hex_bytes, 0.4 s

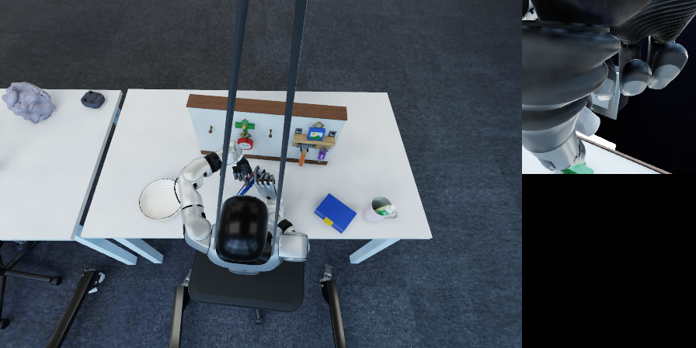R 19 883 507, -40 -2 92, -46 -86 -22, 34, tips -39 70 131, -38 118 130, -32 75 77, -47 78 73, -57 81 60. L -28 916 459, 40 30 -86, 21 89 41, 35, tips 12 74 133, 10 122 131, 14 81 76, 29 84 75, 42 84 66. Camera 1057, 2 88 48, 100 -2 0

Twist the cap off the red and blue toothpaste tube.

7FF8087FC8008008008BD8008008008008008008008008008008008008008008007FB8027F7800800800FFF800800800800800800800800800800800800800800800
